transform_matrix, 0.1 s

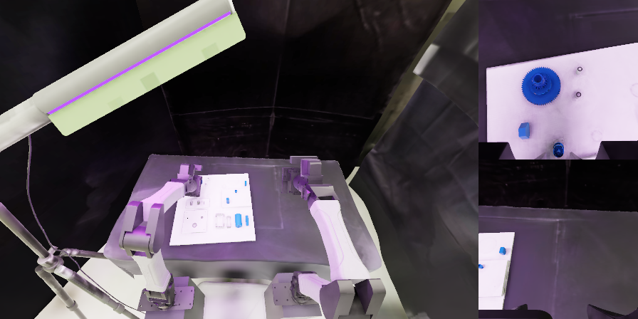R 335 -255 225, 75 -1 -66, -2 -100 -1, 74. L 428 189 46, 57 -9 -81, -15 -99 0, 28. Camera -102 -9 882, 67 -3 -74, -3 -100 1
right matrix: 0.659 -0.019 0.752 0.335 -0.018 -1.000 -0.009 -0.255 0.752 -0.008 -0.659 0.225; gripper: 0.074
left matrix: 0.805 -0.146 0.575 0.428 -0.118 -0.989 -0.087 0.189 0.581 0.003 -0.814 0.046; gripper: 0.028

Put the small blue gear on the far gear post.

left matrix: 0.775 -0.131 0.619 0.450 -0.100 -0.991 -0.086 0.190 0.624 0.005 -0.781 0.118; gripper: 0.027
